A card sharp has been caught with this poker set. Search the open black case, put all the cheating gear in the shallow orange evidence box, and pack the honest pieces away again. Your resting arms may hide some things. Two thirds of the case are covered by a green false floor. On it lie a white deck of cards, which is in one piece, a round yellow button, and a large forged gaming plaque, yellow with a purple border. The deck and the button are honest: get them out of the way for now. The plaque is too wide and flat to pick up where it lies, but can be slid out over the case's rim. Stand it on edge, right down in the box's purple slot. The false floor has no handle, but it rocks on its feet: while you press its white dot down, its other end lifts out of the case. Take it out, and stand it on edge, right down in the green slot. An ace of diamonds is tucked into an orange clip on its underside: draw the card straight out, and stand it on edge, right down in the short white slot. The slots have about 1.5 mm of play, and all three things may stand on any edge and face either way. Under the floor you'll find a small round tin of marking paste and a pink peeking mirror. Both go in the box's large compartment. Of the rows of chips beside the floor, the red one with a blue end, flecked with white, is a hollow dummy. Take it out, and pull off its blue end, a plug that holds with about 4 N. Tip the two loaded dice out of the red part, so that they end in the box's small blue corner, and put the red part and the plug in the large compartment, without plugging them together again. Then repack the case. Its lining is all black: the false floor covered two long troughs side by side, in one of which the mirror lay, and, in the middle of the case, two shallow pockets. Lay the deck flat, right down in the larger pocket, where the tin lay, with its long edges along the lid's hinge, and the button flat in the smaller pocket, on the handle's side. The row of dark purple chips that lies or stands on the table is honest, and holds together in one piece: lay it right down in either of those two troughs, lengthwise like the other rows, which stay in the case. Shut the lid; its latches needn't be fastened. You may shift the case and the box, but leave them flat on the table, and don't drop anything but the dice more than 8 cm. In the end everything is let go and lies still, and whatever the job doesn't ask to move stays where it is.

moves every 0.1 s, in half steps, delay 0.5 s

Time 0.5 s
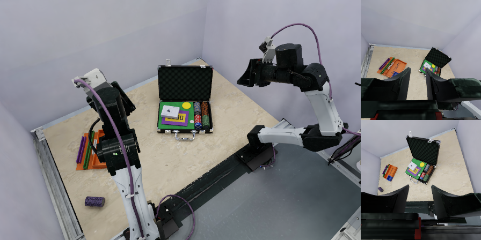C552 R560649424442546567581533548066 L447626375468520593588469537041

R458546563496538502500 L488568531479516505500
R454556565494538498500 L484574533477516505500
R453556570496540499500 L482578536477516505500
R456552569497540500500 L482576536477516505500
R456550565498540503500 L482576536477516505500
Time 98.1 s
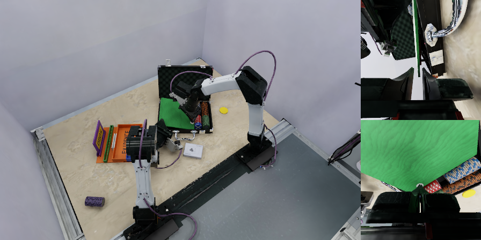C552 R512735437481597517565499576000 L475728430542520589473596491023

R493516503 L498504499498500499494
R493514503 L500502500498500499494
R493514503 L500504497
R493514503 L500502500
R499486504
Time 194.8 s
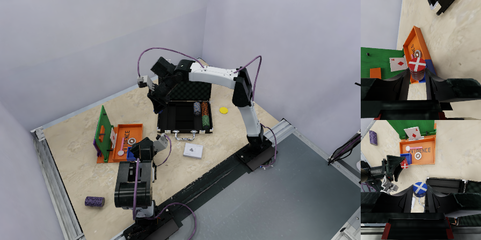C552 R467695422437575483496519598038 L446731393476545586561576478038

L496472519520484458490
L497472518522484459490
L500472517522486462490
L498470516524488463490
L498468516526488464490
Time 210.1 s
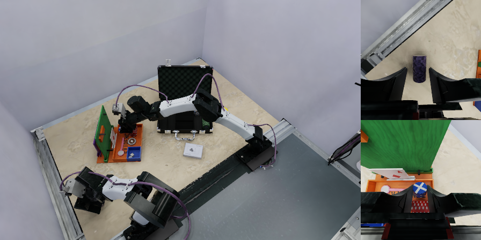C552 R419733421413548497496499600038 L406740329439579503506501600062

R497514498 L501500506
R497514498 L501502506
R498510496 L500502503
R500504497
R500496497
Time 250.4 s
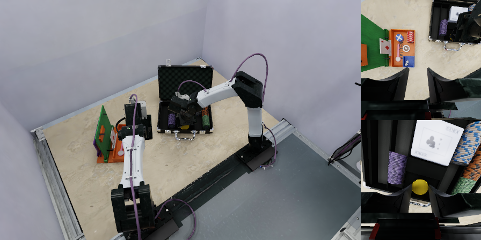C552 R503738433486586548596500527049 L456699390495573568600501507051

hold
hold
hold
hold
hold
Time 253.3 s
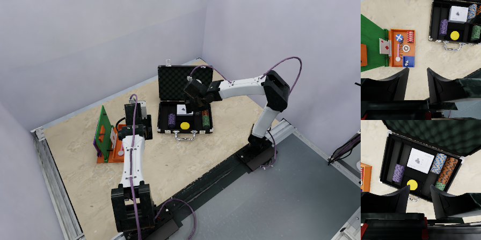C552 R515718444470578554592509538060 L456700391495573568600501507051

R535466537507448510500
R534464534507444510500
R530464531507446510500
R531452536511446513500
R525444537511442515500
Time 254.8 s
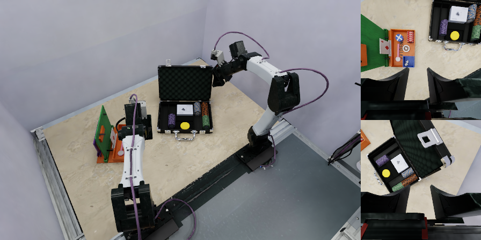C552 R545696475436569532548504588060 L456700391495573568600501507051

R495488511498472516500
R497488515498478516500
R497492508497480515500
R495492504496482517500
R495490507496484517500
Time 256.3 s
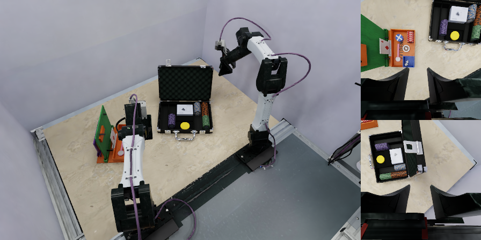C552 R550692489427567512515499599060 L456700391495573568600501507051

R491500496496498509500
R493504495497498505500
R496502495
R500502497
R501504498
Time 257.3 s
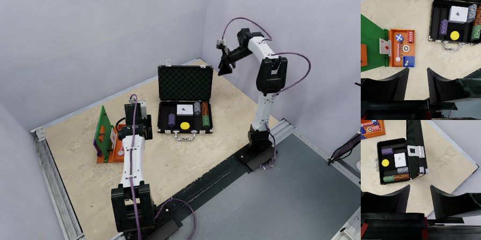C552 R548690488422561509514503599060 L456700391495573568600501507051

hold
R478510514504502498505
R455522529508506499505
R438536525510500500500
R428542518513494499500
R441528493518486498500
R456516471524480500500
R472502446532476500500
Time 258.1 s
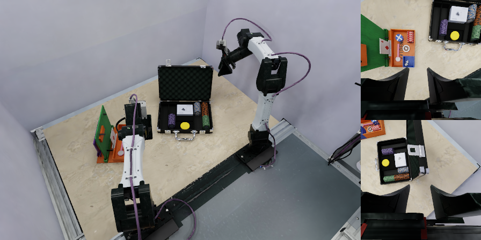C552 R548692489422561509514503599064 L456700391495573568600501507051

R481478427540470502500
R482464443536474501500
R479474436536472501500
R479488436538470502500
R484506420540468502500
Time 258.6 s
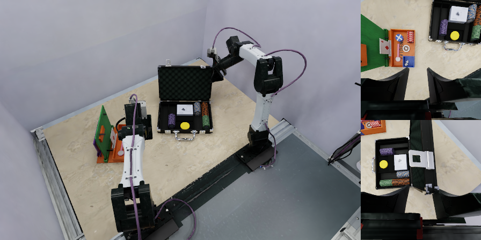C552 R538703484421561504505500600065 L456700391495573568600501507051

R480506417543466501500
R479510429549466503500
R480514442552468503500
R482522450554470504500
R482524456555472502500
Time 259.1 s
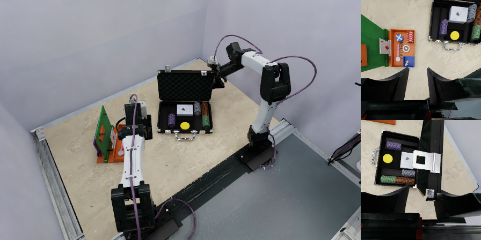C552 R536702470420560501489483598065 L456700391495573568600501507051

R486526465558476502500
R487526474560478501500
R487524484562482502500
R487522491561484504500
R487518501560488506500
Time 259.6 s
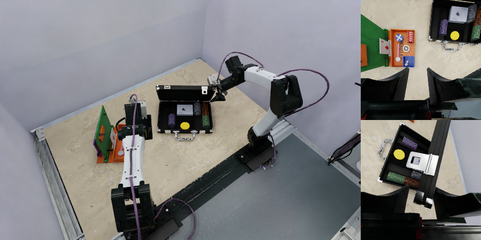C552 R534709452419558498468458585065 L456700391495573568600501507051

R486512510560492506500
R484506516559494507500
R483500517559496507500
R488508506547496506500
R492518494537496504500
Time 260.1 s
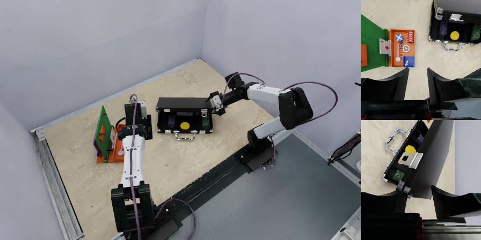C552 R534720442419559502458440567065 L456700391495573568600501507051

R494510498527498504500
R504494508521502505500
R519492511510504503500
R530492509507506500500
R537492504506504499500
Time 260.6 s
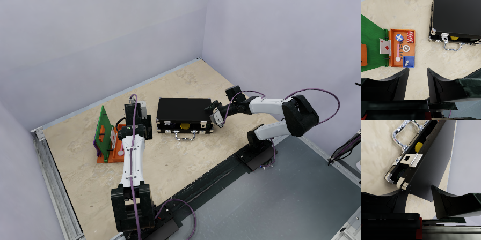C552 R534728437419558508454428552065 L456700391495573568600501507051

R536480498
R533462494
R533422492
R531380495
R516394494
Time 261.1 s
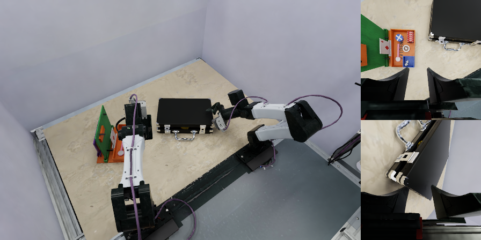C552 R538727438418556513455424547065 L456700391495573568600501507050

R509442487496494499500
R503496478490494497500
R504508483490498497500
R501498496
R500494500
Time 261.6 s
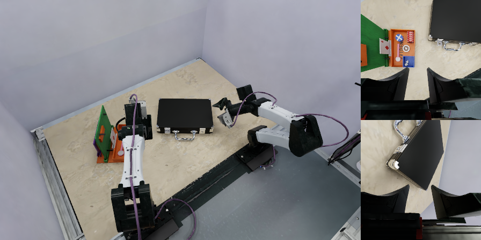C552 R544711440417553518458420542065 L456700391495573568600501507050

R498492503
R499492504
R498490506
R498490506
R498492503
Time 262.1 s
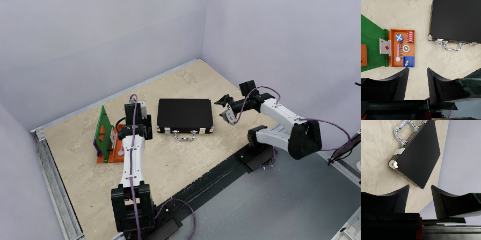C552 R545712436418556513455423545065 L456700391495573568600501507050

R498494503
hold
hold
hold
hold
hold
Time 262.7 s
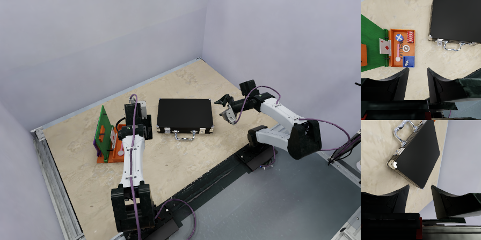C552 R545711437418555513455423546065 L456700391495573568600501507050

hold
hold
hold
hold
hold
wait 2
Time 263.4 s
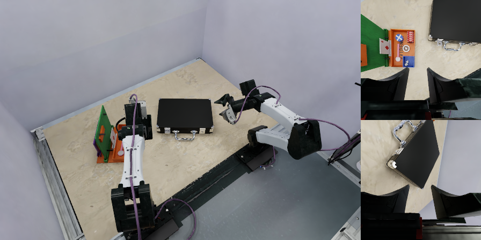C552 R544711437418555513456423546065 L456700391495573568600501507050

done
